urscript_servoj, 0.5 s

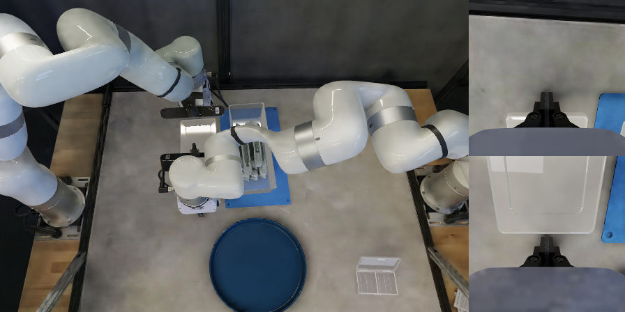R joints 2 59 2 121 -3 61 94, -31 151 15, 1 0 -100, 4 -100 0, 0. L joints 35 21 2 53 -5 30 131, 295 165 16, -1 0 -100, 4 -100 0, 0. Camera -323 60 978, 43 -1 -90, -3 -100 -1
servoj([0.0429, 1.0297, 0.0270, 2.1190, -0.0590, 1.0713, 1.6369]) # right
rq_move(255) # right
servoj([0.6137, 0.3622, 0.0418, 0.9236, -0.0877, 0.5294, 2.2897]) # left
rq_move(255) # left

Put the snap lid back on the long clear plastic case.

servoj([0.0352, 1.0306, 0.0269, 2.1149, -0.0585, 1.0654, 1.6295]) # right
servoj([0.6076, 0.3613, 0.0402, 0.9118, -0.0872, 0.5201, 2.2831]) # left
